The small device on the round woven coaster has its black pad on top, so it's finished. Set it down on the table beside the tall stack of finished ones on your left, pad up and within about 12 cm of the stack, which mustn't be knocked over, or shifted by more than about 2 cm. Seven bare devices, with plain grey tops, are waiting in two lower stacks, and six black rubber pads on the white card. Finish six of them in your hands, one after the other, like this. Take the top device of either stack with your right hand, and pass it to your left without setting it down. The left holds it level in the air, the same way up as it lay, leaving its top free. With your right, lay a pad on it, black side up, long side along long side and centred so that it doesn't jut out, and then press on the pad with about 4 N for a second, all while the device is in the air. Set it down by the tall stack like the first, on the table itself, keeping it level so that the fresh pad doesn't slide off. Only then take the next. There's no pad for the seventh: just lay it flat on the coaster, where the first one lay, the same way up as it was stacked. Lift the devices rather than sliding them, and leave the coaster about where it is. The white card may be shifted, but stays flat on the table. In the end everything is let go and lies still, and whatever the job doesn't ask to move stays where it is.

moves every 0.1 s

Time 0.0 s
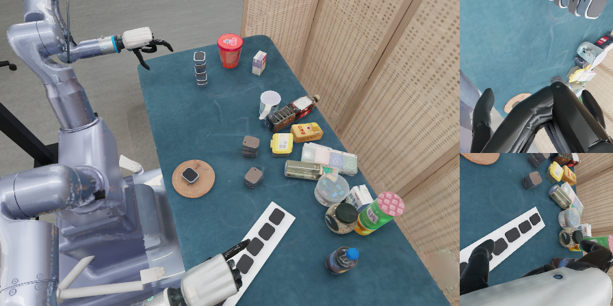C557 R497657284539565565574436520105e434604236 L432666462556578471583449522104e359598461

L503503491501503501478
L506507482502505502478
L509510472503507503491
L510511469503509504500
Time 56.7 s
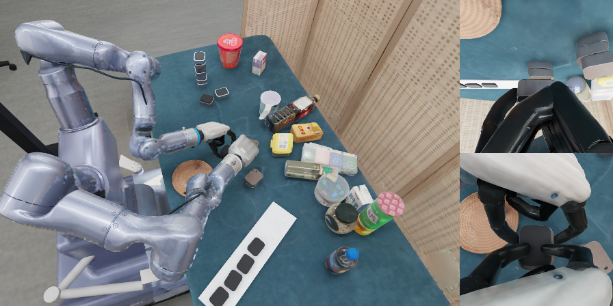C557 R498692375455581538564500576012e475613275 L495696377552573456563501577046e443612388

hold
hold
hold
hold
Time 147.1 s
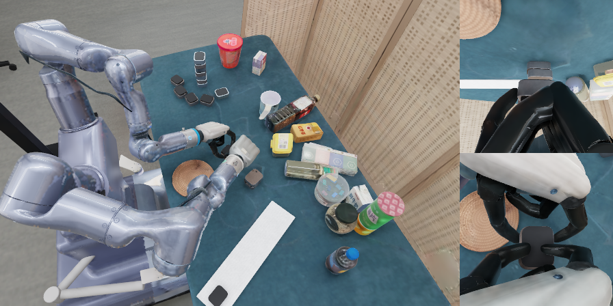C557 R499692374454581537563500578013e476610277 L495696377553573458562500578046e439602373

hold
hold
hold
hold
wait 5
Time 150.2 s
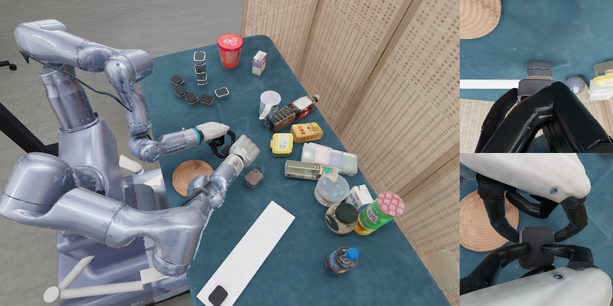C557 R499692374455581537563500578013e476610277 L495696377553573458562500578046e439602373

hold
hold
hold
hold
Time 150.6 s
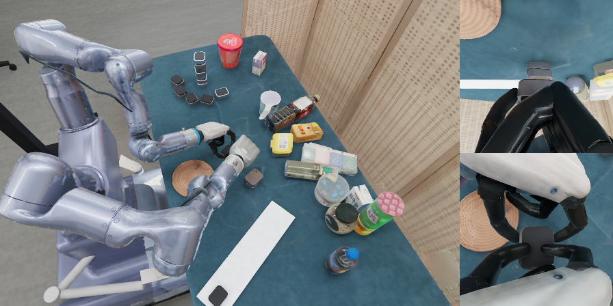C557 R499692374455581537563500578013e476610277 L495696377553573458562500578046e439602373

hold
hold
hold
hold
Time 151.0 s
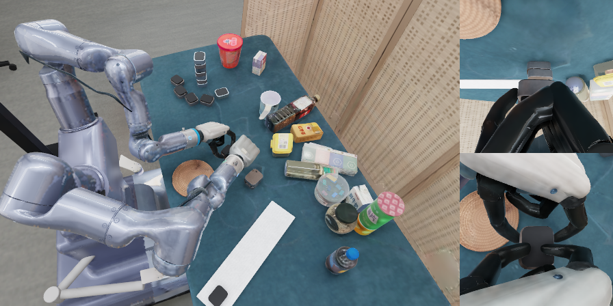C557 R499692374455581537563500578013e476611277 L495696377553573458562500578046e439602373

hold
hold
R500501500
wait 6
R500499500
hold
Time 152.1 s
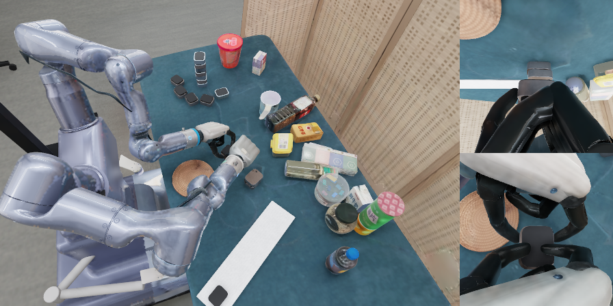C557 R499693374454581537563500577013e476611277 L495696377553573458562500578046e439602373

hold
hold
hold
hold
hold
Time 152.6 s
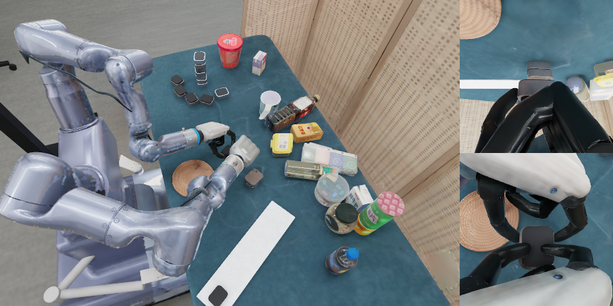C557 R499693374455581537563500577013e476611277 L495696377553573458562500578046e439602373

hold
hold
hold
hold
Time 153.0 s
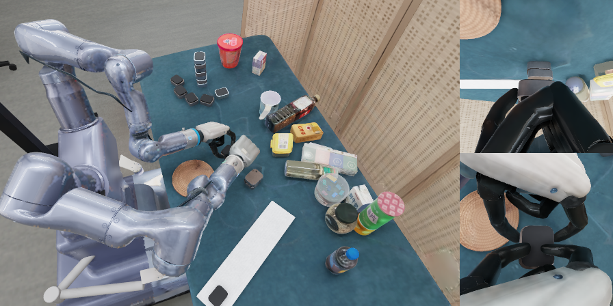C557 R499693374455581537563500577013e476610277 L495696377553573458562500578046e439602373

hold
hold
hold
hold
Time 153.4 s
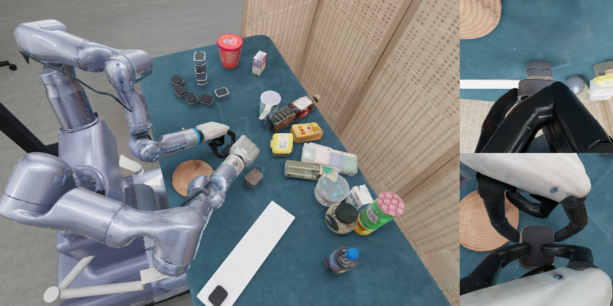C557 R499693374455581537563500577013e476610277 L495696377553573458562500578046e439602373

R500500500
R500501500
hold
hold
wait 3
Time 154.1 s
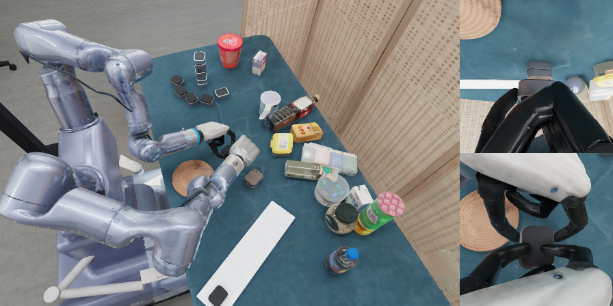C557 R499693374455581537563500578013e476611277 L495696377553573458562500578046e439602373

hold
hold
hold
hold
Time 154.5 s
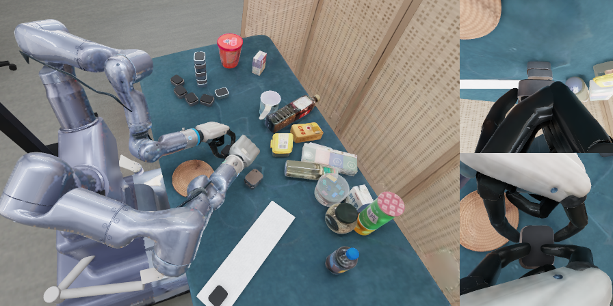C557 R499693374455581537563500578013e476611277 L495696377553573458562500578046e439602373

hold
hold
hold
hold
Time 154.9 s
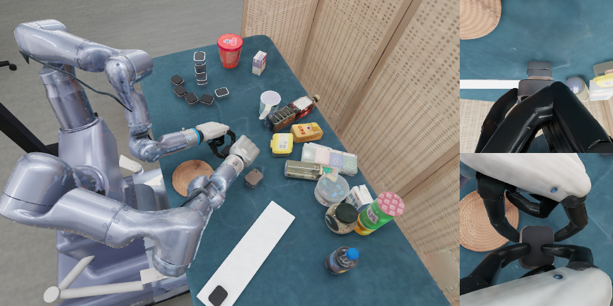C557 R499693374455581537563500578013e476611277 L495696377553573458562500578046e439602373

hold
hold
hold
hold
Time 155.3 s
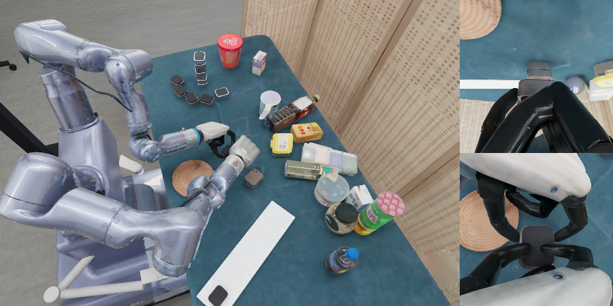C557 R499693374455581537563500578013e476610277 L495696377553573458562500578046e439602373

R500495500 L500501500
R500491500 L500503500
R502490499 L494503510
R505491498 L488502519500501501490
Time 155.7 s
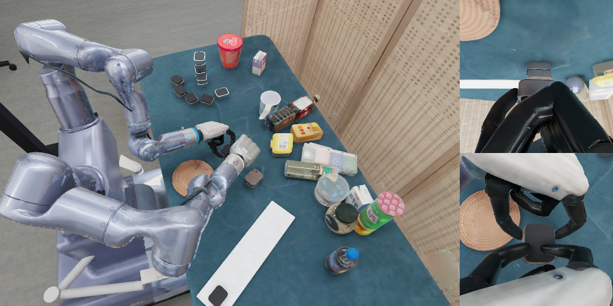C557 R499691374454581537563500578013e476608277 L494696379553573457563500578046e439602374

R506493497500501500500 L484501528
R507495496500502500500 L484500530
R506496497500506500540 L482502531501501501490
R505496498501509500540 L482501531e507500520
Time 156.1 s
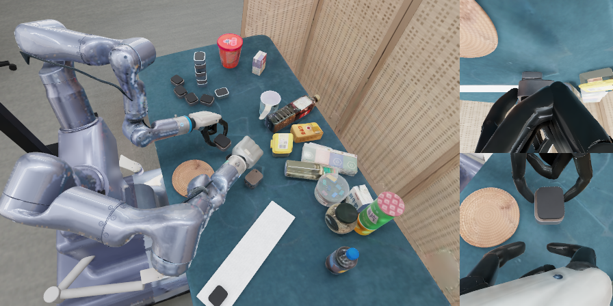C557 R502690372456581539567501574035e476606277 L487697391552573456564500577046e441599380

R505497499501511501539 L482501532500501500490e507502523
R506498498501511501522 L483500532500501500490
R505499498500511501512 L482500531
R505499497500511500505 L482500531501501500490
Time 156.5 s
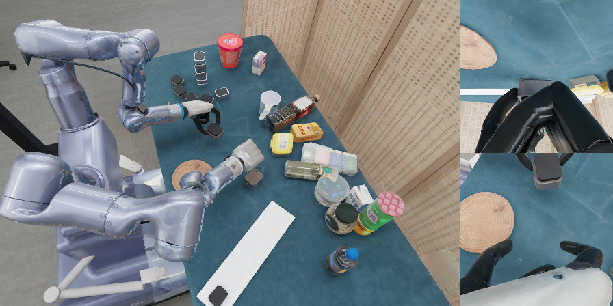C557 R504690370462580545578502563061e478603281 L480696403552573455565500576046e443600387

R504500498501511500500 L482501532501502501490
R504501498501511501500 L482501532e504508524
R503502499500510502500 L482500531e503510525
R503502499500510501500 L482500531500501500490
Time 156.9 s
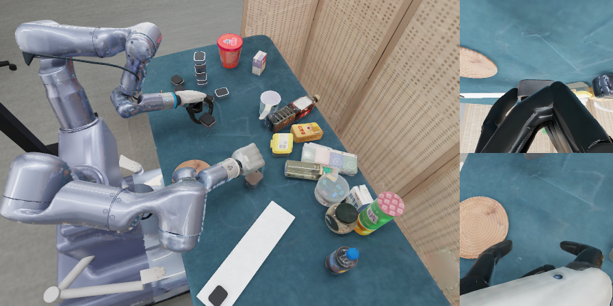C557 R506691369468580551586503550061e478603285 L473696416551573455566500575046e445603396

R502503499500511501500 L482500531
R502503499500511501500 L481501532
R503502499501511501500 L481501531501501500490
R502502499501510501500 L481501531
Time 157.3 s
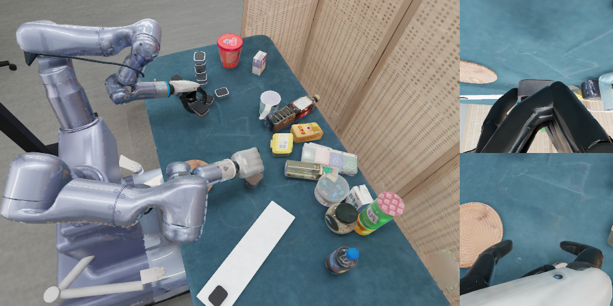C557 R507693368475580555593504536061e479606289 L467696429551573454567500574046e444608404

R501503499500510501500 L481501531501502501490e496512530
R502503499500510501500 L481501531e494511533
R502503499500511501500 L481500531
R502503499500511500500 L481500530500501500490
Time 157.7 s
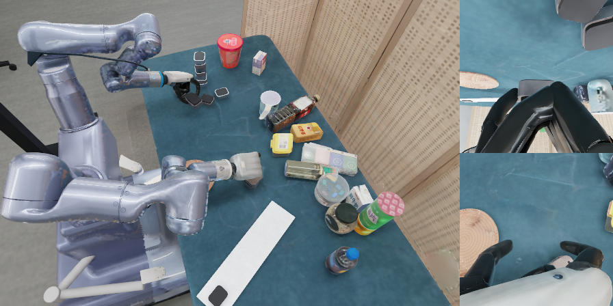C557 R508695367483579558597505522061e479610293 L459696441550573453569500573046e442612416

R502503499500510500500 L481500531
R503503498500510501500 L482501532500501501490
R503503498500511501500 L482500531
R503503499500511501500 L482500531501501500490
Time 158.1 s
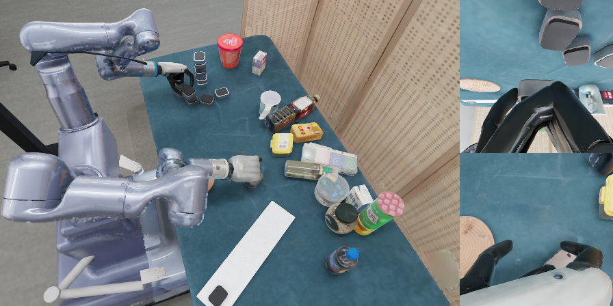C557 R509696366491579560600507507061e478614298 L452696453549573452570500572046e438616426

R502503499500510501500 L481501531e483505531
R503503498500510500500 L481501531500501500490e482502531
R502504498500511500500 L481500531
R502504499500511501500 L481500531500501501490
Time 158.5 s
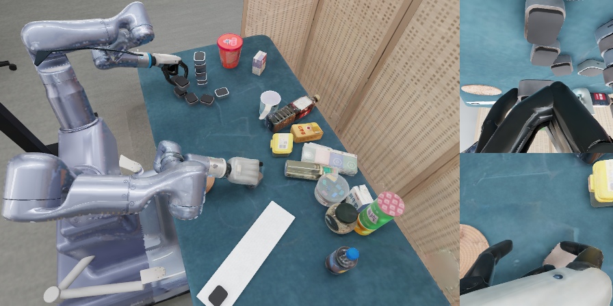C557 R510698365498579561600507494061e477618302 L446696464549573452571500571046e432618436

R502503499500511501500 L482501532
R503503498500511501500 L483503533501501501490
R502504498500510501500 L486505533
R502503499500510501500 L488506533500501501490e480499521
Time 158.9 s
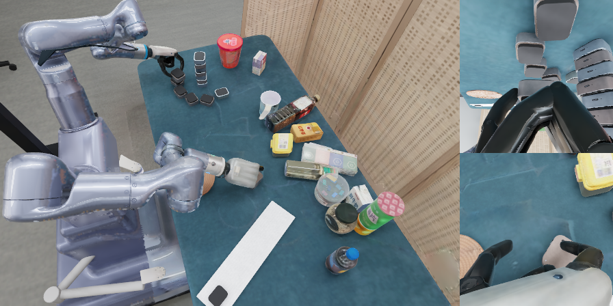C557 R512700364507580560597509477061e475622308 L440697479547573451572500569046e424619444

R502503499500511501500 L491507534e479498519
R502503499501511501500 L493509535
R501504498500510501500 L497511534500500500490
R501504498500510500500 L499512534
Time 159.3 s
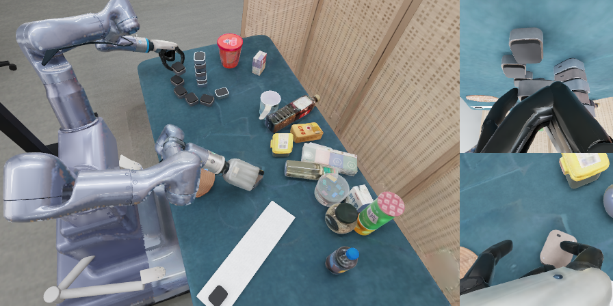C557 R513702363515579559592510463061e473625313 L439701493547573450573499568046e417620450

R502503499500510500500 L500516533
R501503499500510501500 L500518529
R501501499500506501500 L498513517
R500502499500506501500 L498515510
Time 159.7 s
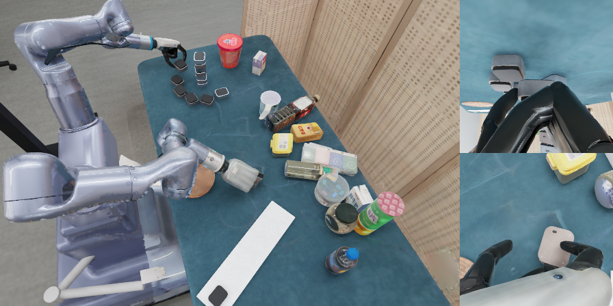C557 R514703362521580557587511452061e470627317 L440706502547573450573499568046e411624453

R501502499500507500500 L500518508
R500502500500506501500 L498519508
R500501500500503501500 L498511506
R501500500500504500500 L498509502
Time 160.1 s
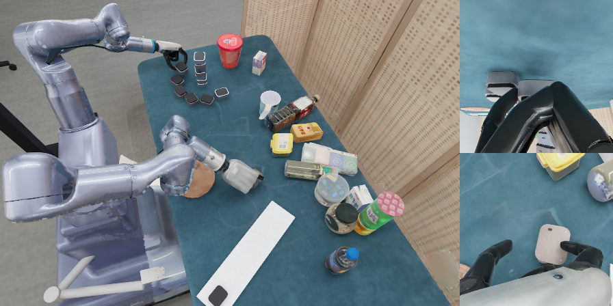C557 R514704361524580555584511446061e469628319 L440711504546573450573500568046e407628453

R500501500500505500500e497496511 L500509501
R499501501500504500500e497495511 L499511500
R500501501500503501500 L499509501
R501500500500503500500 L499507501
